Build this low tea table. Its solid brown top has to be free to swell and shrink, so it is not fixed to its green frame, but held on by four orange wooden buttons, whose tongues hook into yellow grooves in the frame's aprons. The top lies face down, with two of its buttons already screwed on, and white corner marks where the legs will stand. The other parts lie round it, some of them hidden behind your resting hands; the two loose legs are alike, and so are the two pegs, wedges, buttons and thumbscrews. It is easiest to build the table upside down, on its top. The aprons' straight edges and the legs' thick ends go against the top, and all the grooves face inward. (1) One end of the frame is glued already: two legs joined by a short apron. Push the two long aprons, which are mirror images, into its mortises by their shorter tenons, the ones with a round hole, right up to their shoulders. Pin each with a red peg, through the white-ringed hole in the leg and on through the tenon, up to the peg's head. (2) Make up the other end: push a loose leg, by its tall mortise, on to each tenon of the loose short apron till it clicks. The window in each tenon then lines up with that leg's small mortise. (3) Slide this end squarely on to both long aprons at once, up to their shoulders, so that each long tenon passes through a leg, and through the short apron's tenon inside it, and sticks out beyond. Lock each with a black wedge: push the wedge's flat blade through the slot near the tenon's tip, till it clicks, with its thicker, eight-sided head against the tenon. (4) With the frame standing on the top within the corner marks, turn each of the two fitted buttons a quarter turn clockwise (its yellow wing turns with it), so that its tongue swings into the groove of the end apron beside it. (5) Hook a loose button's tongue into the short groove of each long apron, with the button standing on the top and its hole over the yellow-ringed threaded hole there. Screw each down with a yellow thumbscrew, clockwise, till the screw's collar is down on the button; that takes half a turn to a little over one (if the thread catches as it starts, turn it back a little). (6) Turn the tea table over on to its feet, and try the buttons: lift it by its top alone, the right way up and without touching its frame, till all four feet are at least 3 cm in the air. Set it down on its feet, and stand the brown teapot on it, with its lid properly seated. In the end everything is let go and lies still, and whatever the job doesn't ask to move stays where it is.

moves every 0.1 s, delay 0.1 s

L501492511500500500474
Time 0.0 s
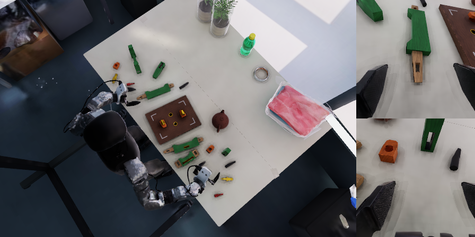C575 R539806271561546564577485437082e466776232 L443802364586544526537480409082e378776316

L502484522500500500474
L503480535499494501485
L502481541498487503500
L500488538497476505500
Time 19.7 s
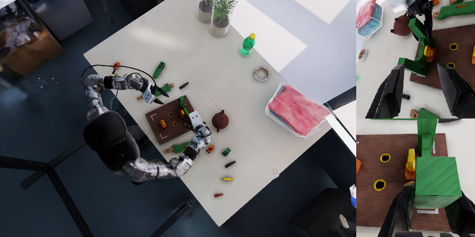C575 R511800334464561570589501546043e497765268 L483773346580548465441556442040e400756361

R500498501500500500521
R501498501500500500506
hold
hold
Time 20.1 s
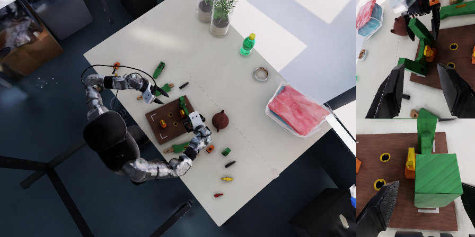C575 R511800334464561570589501545073e497765267 L483773346580548465441556442040e400756361

hold
R505492491
R509484482
R509482477500493490500
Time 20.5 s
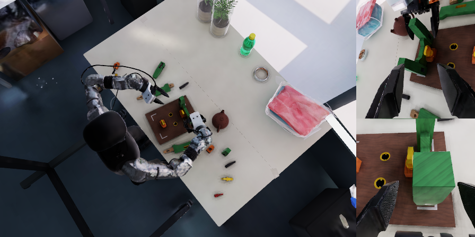C575 R513799332464562570589501545073e497765266 L483773346580548465441556442040e400756361

R506486478498486482500
R504492480496480474500
R503498480494478472500
R501500481494476471500
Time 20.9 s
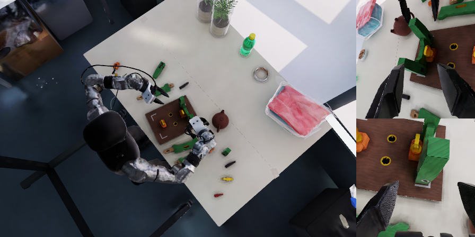C575 R516794324468570564580484558073e499761260 L483773346580548465441556442040e400756361

R501501481493475472500
R501502482492474473500
R502502482490474473500
R502503481489474474500e504483493
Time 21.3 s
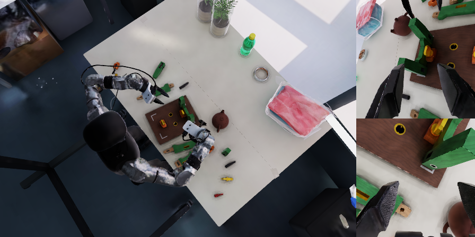C575 R517793318477584549551467579073e501757257 L483773346580548465441556442040e400756361

R502502480488474475500e504481493
R501504479486474478500
R500505479485473479500
R502506479483474480500
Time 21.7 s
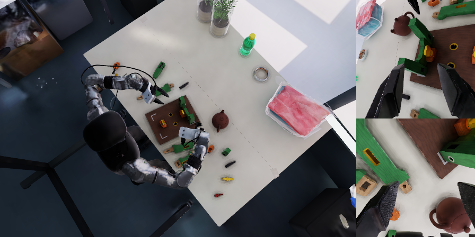C575 R518793311490594532514470594073e502751255 L483773346580548465441556442040e400756361

R504506479483474480500
R504510482483477483500
R505513484483479485500e503490506
R506521490487485489500e502495509
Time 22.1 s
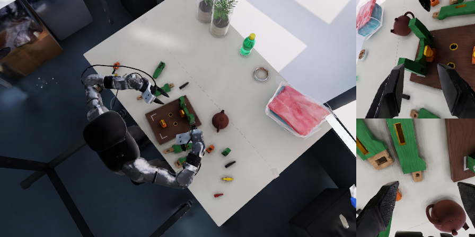C575 R519795305505599513480488597073e503748256 L483773346580548465441556442040e400756361

R505528493491490493500
R504524494494496497500
R504512496497499498500
R503504496
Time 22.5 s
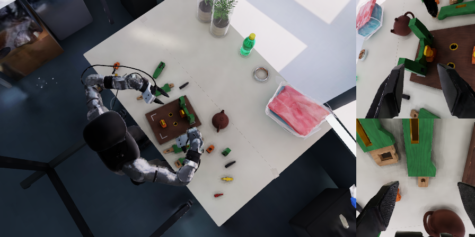C575 R519801304512599505467499594073e503748259 L483773346580548465441556442040e400756361

R502503497
R502503497
R503502497
R502501498
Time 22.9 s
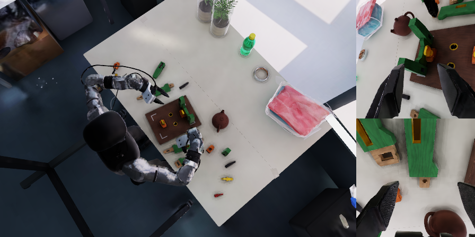C575 R520802304512599504467500594073e503748259 L483773346580548465441556442040e400756361

hold
hold
hold
R501507499
R502513498
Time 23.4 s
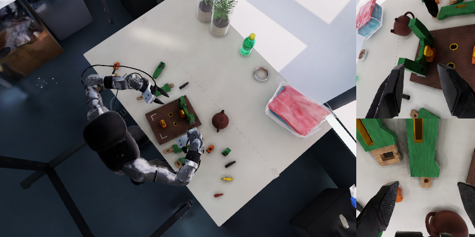C575 R520802303513599504467500595073e503749259 L483773346580548465441556442040e400756361

R502512499
R502510500
R501510501
R501510501
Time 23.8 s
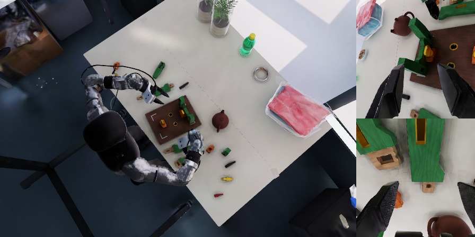C575 R521806303513599504468500595073e503750259 L483773346580548465441556442040e400756361

R501509501
R501508501
R500508500
R500508501
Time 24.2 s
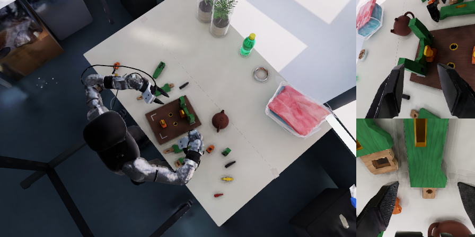C575 R521809303513599504468500595073e503751260 L483773346580548465441556442040e400756361

R500505501
R500503501
hold
hold
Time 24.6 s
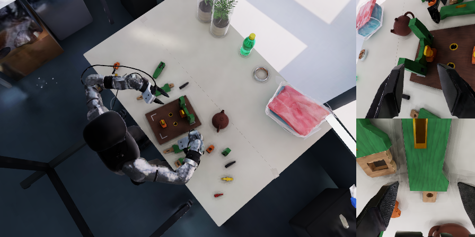C575 R522811303513599504468500595073e502752260 L483773346580548465441556442040e400756361

R499501500500500500460
R499501500500500500460
R499500500500500500460
R500500501500500500460
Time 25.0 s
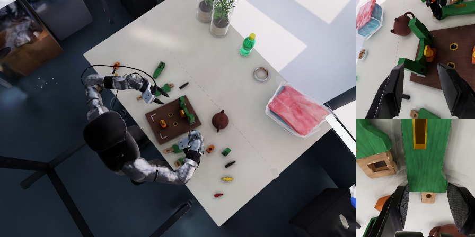C575 R522811303513599504468500595044e502752260 L483773346580548465441556442040e400756361

R499500501500500500460
R500500501500500500460
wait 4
R500487500 L501500500494496500495
R499474500 L502499499487492499495
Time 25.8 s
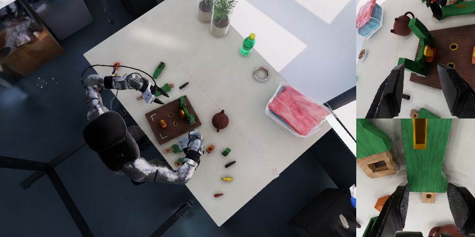C575 R522811303513599503468501595044e502752260 L483773346580548465441555441040e400756361

R495458509511499500490 L504496497477487498500
R492449518521497499490 L505493495472484497500
R487446530529496498490 L505492494469481497500
R482448540533495498490 L505491494468481497500
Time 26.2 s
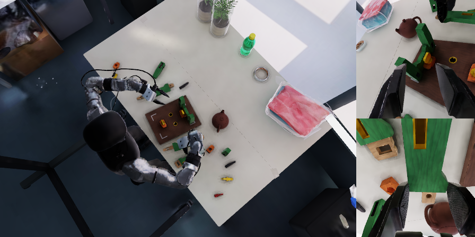C575 R521798305515598516467489594044e503747255 L484773346587538468454538420036e399760359

R480450547536495497490 L505491493467481497500
R481451549537496497490 L505491494467481497500
R482455549537496496490 L504493494469481497500
R484458549537497495490 L504494494470483497500
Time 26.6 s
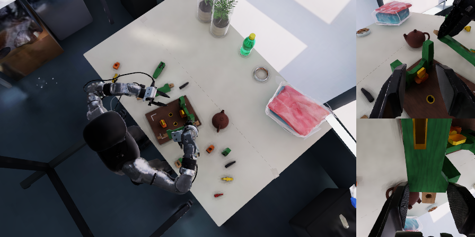C575 R514783321514582555461453580044e502746251 L486770344595523479477503403036e399768355

R484464546536497495490 L506496494473485498500
R487468541534497495490 L508497494476487498500
R491475533530498495490 L514501494484492499500
R493479527527498495490 L520503493491496500500
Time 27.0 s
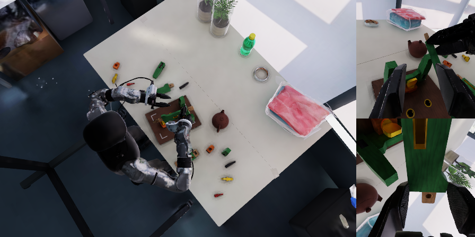C575 R507773337513553584457427553044e501753252 L489768343599515492496473404036e402776350

R497484518522499495490 L515505494496499501500
R498488512519499495490 L507506495
R500493506511500497490e494513500 L501505496
R501496502506500498490 L501503496
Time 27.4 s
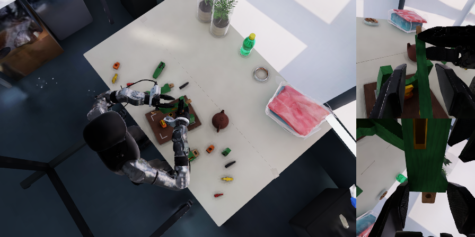C575 R505769344512530595454418532044e499759254 L493768343599514494499468405036e407778349

R503495500503500498490 L500502496
R502495499 L500502496
R502496499 L500501496
R501496499 L500501497
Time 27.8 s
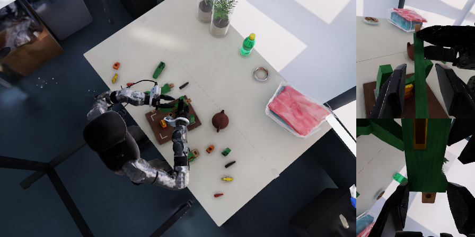C575 R505769344513527595453417530044e498761254 L493769342599515494499468405036e407778349

R500497499 L500500498
R500498499
hold
hold
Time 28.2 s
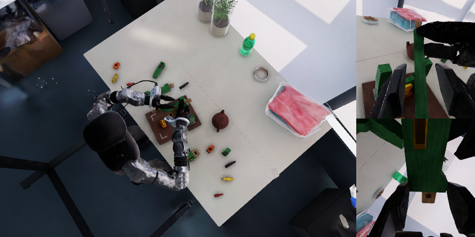C575 R505768344513526596452417529044e498761254 L493769342599515494499468405036e407778349

hold
L507500500500500500508
L512500501500500500508
L511501503500499501505
L509504503
